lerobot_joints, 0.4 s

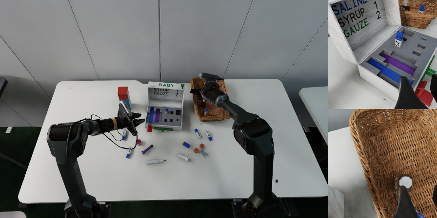R joints 21 125 -100 -32 45 54, 534 -201 134, 52 -17 -83, -30 -95 1, 33. L joints 1 120 -54 78 -55 -31, 416 137 114, 44 -79 -42, -87 -49 0, 29. Camera -89 43 963, 55 -2 -84, -2 -100 1
{"right_j1.pos": 21.2, "right_j2.pos": 125.4, "right_j3.pos": -100.1, "right_j4.pos": -31.8, "right_j5.pos": 44.7, "right_j6.pos": 54.3, "right_grip.pos": 34, "left_j1.pos": 1.4, "left_j2.pos": 119.8, "left_j3.pos": -53.9, "left_j4.pos": 77.5, "left_j5.pos": -55.4, "left_j6.pos": -30.9, "left_grip.pos": 30}

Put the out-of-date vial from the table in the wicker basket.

{"right_j1.pos": 22.1, "right_j2.pos": 115.3, "right_j3.pos": -84.5, "right_j4.pos": -16.5, "right_j5.pos": 35.6, "right_j6.pos": 30.5, "right_grip.pos": 33, "left_j1.pos": 1.4, "left_j2.pos": 119.8, "left_j3.pos": -53.9, "left_j4.pos": 77.5, "left_j5.pos": -55.4, "left_j6.pos": -30.9, "left_grip.pos": 31}
